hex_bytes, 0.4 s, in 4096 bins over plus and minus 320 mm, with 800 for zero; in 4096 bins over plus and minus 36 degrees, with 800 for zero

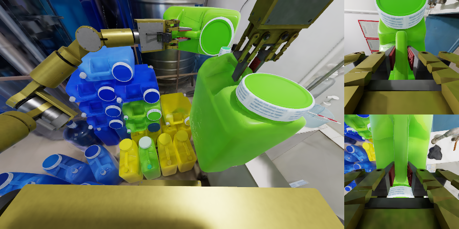R 187 142 269, 0 99 17, 100 -1 8, 22. L 62 117 543, 89 4 46, -2 100 -6, 22. Base. Camera 1316, 1 75 66, 100 -2 0

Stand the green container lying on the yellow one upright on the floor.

800800800800800800FFF7FD8027FF800800800FFF7C4804811
